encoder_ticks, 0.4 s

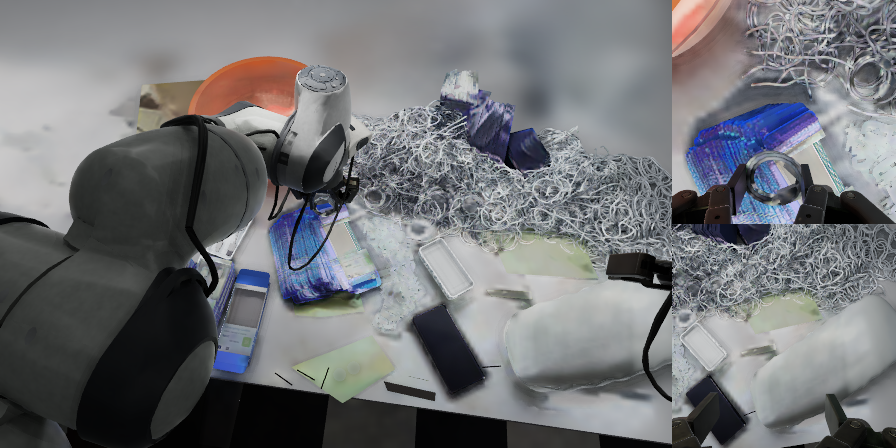R joints 15 -47 -20 -154 -21 126 18, 399 -360 345, 33 -6 -94, -17 -99 0, 88. L joints -22 28 4 -107 -3 133 -19, 604 109 100, -1 0 -100, 4 -100 0, 48. Camera 152 30 898, 46 6 -89, 12 -99 0
2216,1510,1818,294,1804,3486,2257,88,1802,2369,2088,835,2018,3564,1834,48

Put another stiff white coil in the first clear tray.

2216,1510,1818,294,1804,3486,2257,87,1840,2301,2116,734,2009,3601,1833,26
